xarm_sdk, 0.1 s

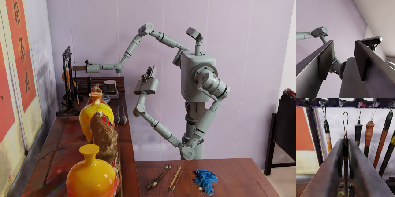R 823 -181 563, 100 1 -2, 1 -100 -1, 8. L 309 101 617, -36 -65 67, -67 68 30, 36. Camera 521 1836 1059, -10 -93 -34, -99 11 0
right.set_servo_cartesian([822.7, -181.2, 562.7, -158.9, -89.0, -20.6])
right.set_gripper_position(78)
left.set_servo_cartesian([309.5, 101.1, 617.0, 24.3, -43.1, 27.6])
left.set_gripper_position(343)

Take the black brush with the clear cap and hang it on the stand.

right.set_servo_cartesian([831.8, -178.5, 576.6, -165.3, -89.1, -14.2])
right.set_gripper_position(0)
left.set_gripper_position(351)
